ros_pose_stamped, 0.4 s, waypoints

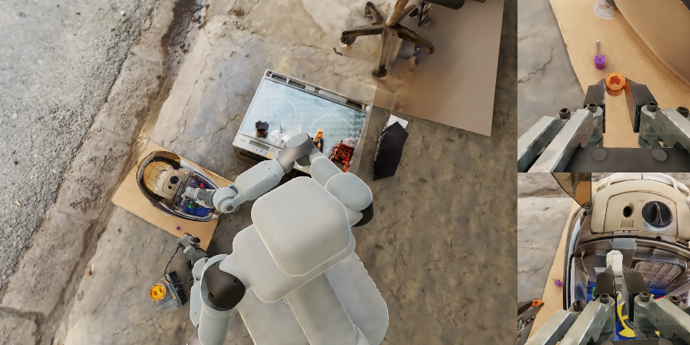R 391 263 265, 50 51 -70, 72 -69 0, 8. L 272 380 77, 70 17 -69, 24 -97 0, 17. Camera 23 89 1531, 23 -13 -96, -49 -87 0
right_pose: {position: {x: 0.3912, y: 0.2630, z: 0.2650}, orientation: {x: -0.848, y: -0.361, z: -0.357, w: 0.150}}
right_gripper: {position: 0.0078}
left_pose: {position: {x: 0.2716, y: 0.3797, z: 0.0772}, orientation: {x: -0.913, y: -0.111, z: -0.390, w: 0.048}}
left_gripper: {position: 0.0173}

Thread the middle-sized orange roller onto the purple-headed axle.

right_pose: {position: {x: 0.3912, y: 0.2630, z: 0.2652}, orientation: {x: -0.848, y: -0.361, z: -0.357, w: 0.150}}
right_gripper: {position: 0.0000}
left_pose: {position: {x: 0.2787, y: 0.3898, z: 0.0800}, orientation: {x: -0.909, y: -0.143, z: -0.387, w: 0.061}}
left_gripper: {position: 0.0137}
